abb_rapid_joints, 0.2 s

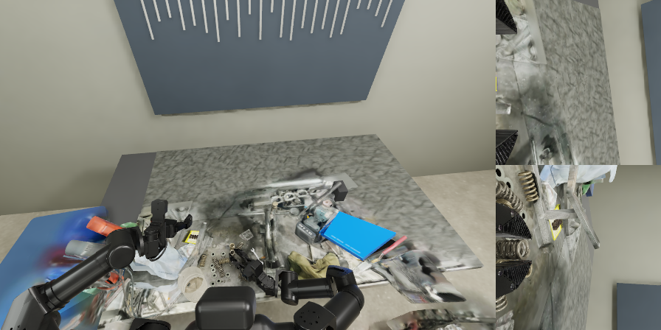R joints -55 -52 108 -114 -46 -24 -36, 418 4 66, 74 66 -13, 67 -74 1, 26. L joints 16 107 44 -133 143 30 53, 478 228 364, 81 -10 -58, -15 -99 -3, 105. Camera -83 -59 1214, 70 -3 -71, -6 -100 -2
T_ROB_R: MoveAbsJ [-55.4,-52.1,108.5,-114.1,-46.2,-24.2,-36.1], vmax, fine, tool0;
T_ROB_R: g_MoveTo 26.1;
T_ROB_L: MoveAbsJ [16.3,107.4,44.1,-132.8,142.8,29.7,53.3], vmax, fine, tool0;
T_ROB_L: g_MoveTo 105.2;

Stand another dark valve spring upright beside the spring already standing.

T_ROB_R: MoveAbsJ [-54.1,-51.0,108.6,-111.7,-45.7,-25.7,-35.7], vmax, fine, tool0;
T_ROB_R: g_MoveTo 15.6;
